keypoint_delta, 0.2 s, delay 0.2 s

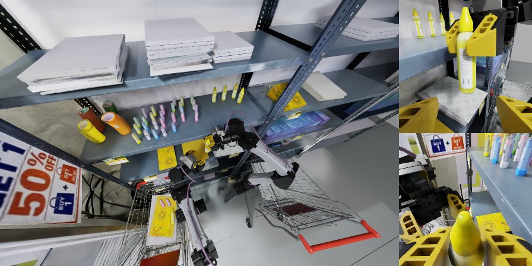R 38 566 348, -96 22 -18, -18 2 98, 27. L -1 615 300, 69 -5 72, 72 -1 -69, 62. Camera 970, 0 80 60, 100 0 0

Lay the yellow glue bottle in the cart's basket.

R500500500499501507501500493 L509499514490499516490497503
